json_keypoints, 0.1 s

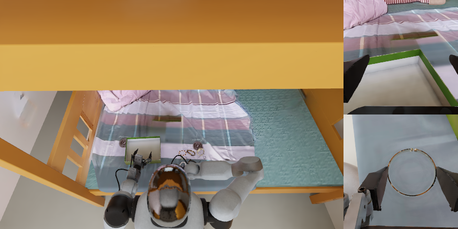R 285 68 58, 10 64 -76, 99 -17 -1, 59. L 410 202 201, 94 -17 -28, -18 -98 1, 98. Camera -95 -12 1428, 55 3 -83, 5 -100 0
{"right": {"points": [272.8, -8.7, 149.2, 246.2, 74.9, 58.2, 324.5, 61.3, 57.5]}, "left": {"points": [296.4, 222.4, 234.5, 399.2, 143.6, 200.9, 420.1, 260.2, 200.3]}}

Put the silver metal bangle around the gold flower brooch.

{"right": {"points": [279.3, -31.0, 149.3, 269.3, 49.5, 57.9, 314.9, 41.6, 57.6]}}
